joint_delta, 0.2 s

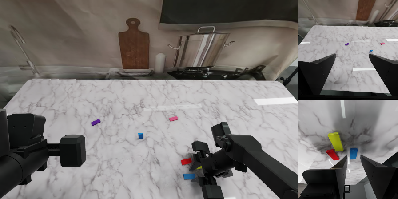R joints -3 111 73 -54 -25 85, 338 -168 26, -1 43 -90, -100 -1 1, 33. L joints -1 70 74 -45 -1 -1, 352 222 273, 75 1 -66, 2 -100 1, 85. Camera 165 -6 621, 68 -1 -73, -1 -100 0

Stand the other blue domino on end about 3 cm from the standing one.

R500503496508500503501
